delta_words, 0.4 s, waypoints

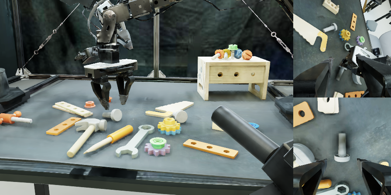R -83 220 717, -1 100 1, 65 0 76, 52. L -54 76 850, 59 53 -61, -21 -62 -75, 34. Camera 270, 0 27 96, 100 0 0

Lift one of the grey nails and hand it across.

R right 4 down 33 near 1 tipright 1 close 1 L right 0 open 1
